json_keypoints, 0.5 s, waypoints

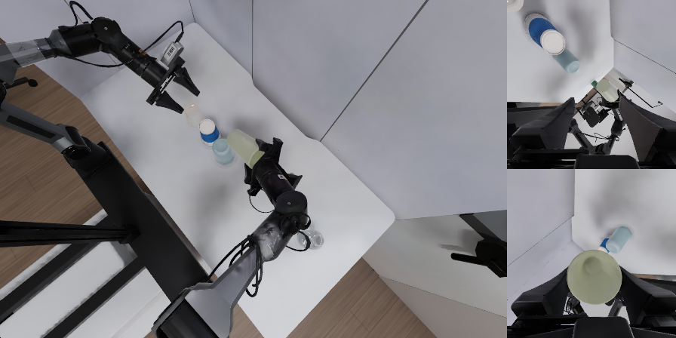R 377 -119 245, 25 77 -59, -75 -23 -62, 70. L 337 119 274, 26 -76 -59, 72 -26 65, 73. Camera 232 -269 832, 19 20 -96, 74 -67 0
{"right": {"points": [346.4, -211.2, 315.3, 410.2, -108.3, 273.0, 342.9, -129.1, 216.9]}, "left": {"points": [306.1, 211.1, 344.6, 370.6, 107.4, 303.9, 303.7, 131.2, 243.7]}}

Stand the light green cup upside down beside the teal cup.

{"right": {"points": [326.7, -168.9, 310.8, 392.7, -60.7, 294.2, 326.3, -64.6, 236.9]}, "left": {"points": [299.8, 218.4, 338.6, 366.5, 109.0, 324.0, 296.3, 115.4, 261.1]}}
